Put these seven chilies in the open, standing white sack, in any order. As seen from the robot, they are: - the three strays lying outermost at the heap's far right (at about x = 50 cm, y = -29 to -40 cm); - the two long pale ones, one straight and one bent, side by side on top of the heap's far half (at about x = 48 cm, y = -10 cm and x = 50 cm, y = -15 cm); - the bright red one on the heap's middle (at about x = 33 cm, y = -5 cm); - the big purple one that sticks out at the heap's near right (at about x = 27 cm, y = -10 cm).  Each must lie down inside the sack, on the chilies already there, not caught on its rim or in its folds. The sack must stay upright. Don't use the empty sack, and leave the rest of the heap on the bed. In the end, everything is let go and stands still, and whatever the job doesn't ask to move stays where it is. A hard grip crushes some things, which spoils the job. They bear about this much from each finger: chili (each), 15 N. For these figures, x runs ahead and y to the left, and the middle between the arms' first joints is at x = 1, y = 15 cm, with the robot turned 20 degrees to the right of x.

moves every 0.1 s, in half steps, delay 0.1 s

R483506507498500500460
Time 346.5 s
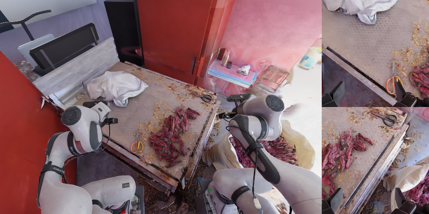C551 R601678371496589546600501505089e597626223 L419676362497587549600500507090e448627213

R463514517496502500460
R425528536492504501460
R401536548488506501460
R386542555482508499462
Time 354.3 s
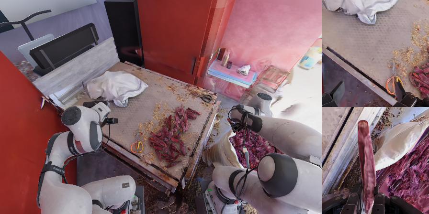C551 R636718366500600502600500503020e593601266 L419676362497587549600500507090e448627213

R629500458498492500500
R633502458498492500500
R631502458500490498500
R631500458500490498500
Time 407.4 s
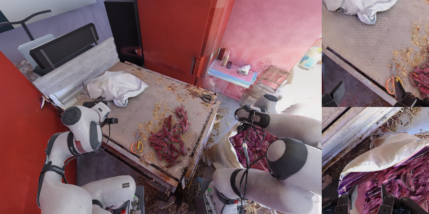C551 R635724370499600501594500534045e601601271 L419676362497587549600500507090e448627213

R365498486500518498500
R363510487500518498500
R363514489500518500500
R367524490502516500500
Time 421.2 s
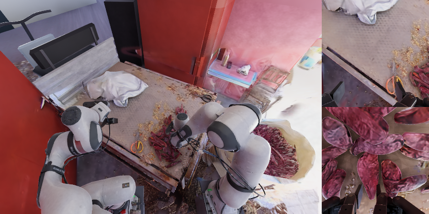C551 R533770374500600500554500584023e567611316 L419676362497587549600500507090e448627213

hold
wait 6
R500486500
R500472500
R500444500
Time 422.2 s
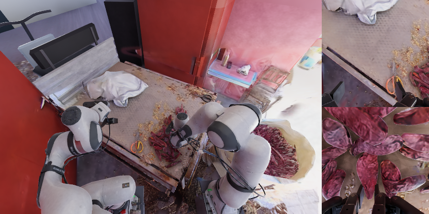C551 R532768375500600500553500585023e569610314 L419676362497587549600500507090e448627213

R502426498
R502426496
R502436496
R504470498
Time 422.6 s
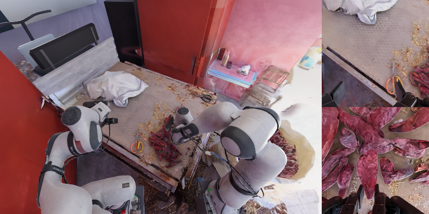C551 R532753374500600500553500585023e575605306 L419676362497587549600500507090e448627213

R502492500
R502504500
hold
hold
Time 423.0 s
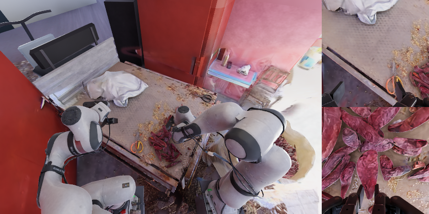C551 R533752374500600500553500585023e577604304 L419676362497587549600500507090e448627213

hold
R522474496
R546448494
R581412488
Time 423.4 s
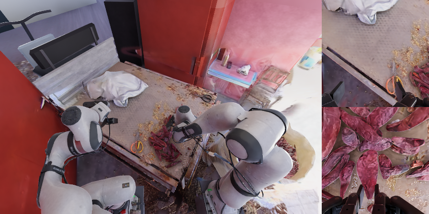C551 R537748374500600500554500584023e582603298 L419676362497587549600500507090e448627213

R597400484500502500500
R607402484500506500500
R609410484500508500500
R615420483498510500500
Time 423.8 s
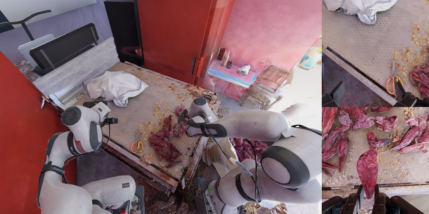C551 R558727372500600501557500582023e599601278 L419676362497587549600500507090e448627213

R617422483498510498500
R623432482500510498500
R625438482500512500500
R631452482500514500500
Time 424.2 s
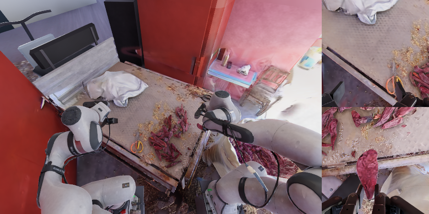C551 R584712369500600500565500576023e609605259 L419676362497587549600500507090e448627213

R633460482500512500500
R635474482500512500500
R637482481500514500500
R639492483500514500500
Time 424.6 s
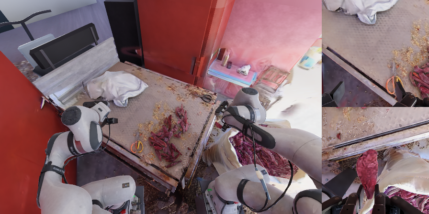C551 R612706365500600501573500568023e610609249 L419676362497587549600500507090e448627213

R637496483500512500500
R639502483498512500500
R639506485498512500500
R623542488500510500500
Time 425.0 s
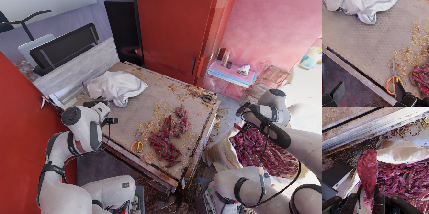C551 R642706361500600500580500561023e609608251 L419676362497587549600500507090e448627213

R610576492500510500500
R576616492500508498500
R552628500500506498500
R526632504
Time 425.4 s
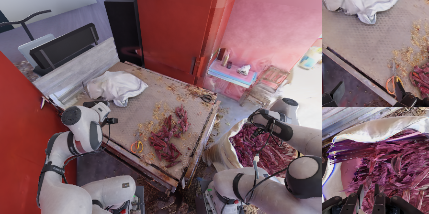C551 R659727359500600500583500555023e609604267 L419676362497587549600500507090e448627213

R520628502
R512610505
R506598506
R502576506
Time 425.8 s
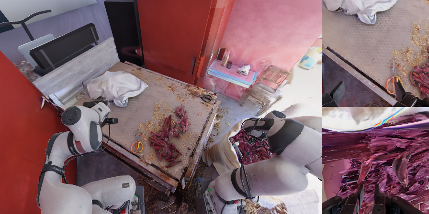C551 R662750358500600500584500555023e607603293 L419676362497587549600500507090e448627213

R502566504e446528635
R502548502
R502528504
R500500500500500500500
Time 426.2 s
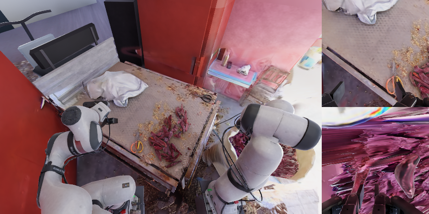C551 R662758359501600500584499555023e600605312 L419676362497587549600500507090e448627213

R500500500500500500500
R494492500
R500494500
R500494500e501498492
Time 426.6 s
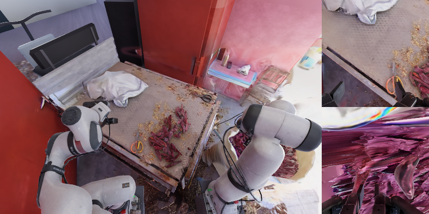C551 R662757360501600500583499555023e600605311 L419676362497587549600500507090e448627213

hold
hold
hold
hold
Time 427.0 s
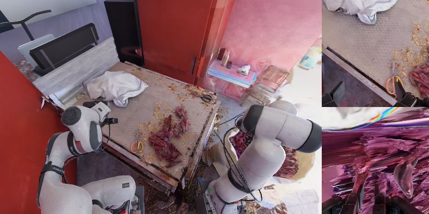C551 R662757360501600500584499555023e602604306 L419676362497587549600500507090e448627213

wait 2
R500478500
R500454498
R500404498
R503370490
R527342486500502498540e546516286
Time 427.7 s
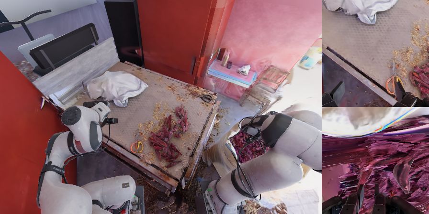C551 R660744360498600501583501556023e609603285 L419676362497587549600500507090e448627213

R543334481500502494540e505524335
R534384477498500496540
R527420484496500496540
R531436484498500498540
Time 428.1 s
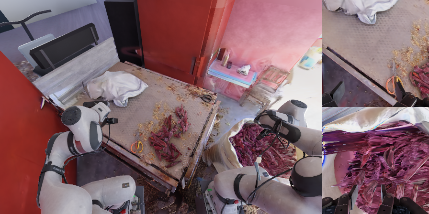C551 R668717356501600500583499555054e613606258 L419676362497587549600500507090e448627213

R531438482500500500535
R521462484500500500525
R511476491500500500516
R506488498500500500506
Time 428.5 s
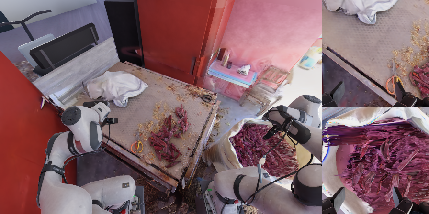C551 R672708353500600500583500555089e612607255 L419676362497587549600500507090e448627213

R504494498
R502498498
hold
hold
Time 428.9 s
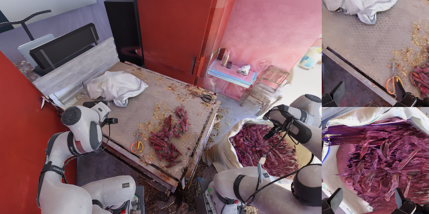C551 R672708353500600500583500555089e612607255 L419676362497587549600500507090e448627213

hold
hold
hold
hold
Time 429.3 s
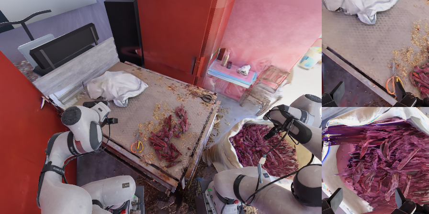C551 R672708353500600500583500555089e612607255 L419676362497587549600500507090e448627213

hold
hold
hold
hold
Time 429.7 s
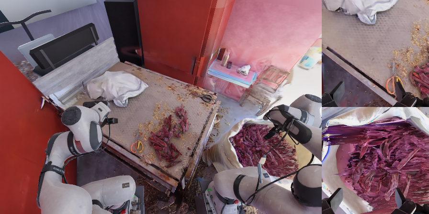C551 R673708353500600500583500555089e612607255 L419676362497587549600500507090e448627213

hold
hold
hold
hold
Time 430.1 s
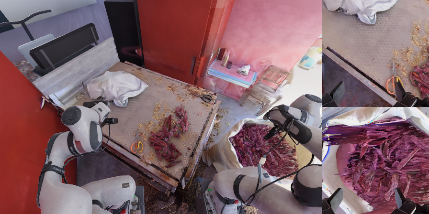C551 R673708353500600500583500555089e612607255 L419676362497587549600500507090e448627213

done
